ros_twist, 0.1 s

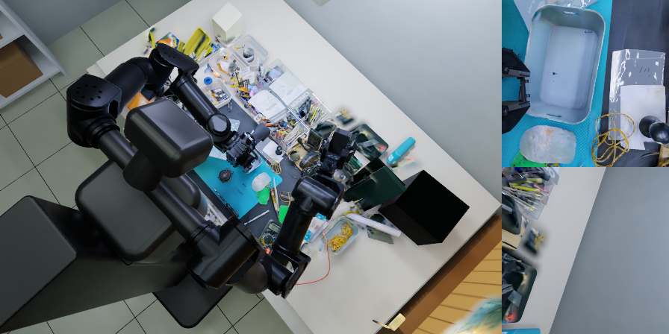R 539 -218 207, 84 21 -49, 30 -95 11, 71. L 263 -10 69, 1 -1 -100, 3 -100 1, 26. Camera 32 -283 1234, 21 20 -96, 70 -72 0

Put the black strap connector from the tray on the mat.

right_twist: {linear: {x: -0.050, y: 0.041, z: -0.071}, angular: {x: -0.40, y: 0.47, z: 0.34}}
right_gripper: {position: 0.071}
left_twist: {linear: {x: -0.120, y: -0.053, z: -0.018}, angular: {x: -0.01, y: 0.00, z: -0.11}}
left_gripper: {position: 0.019}
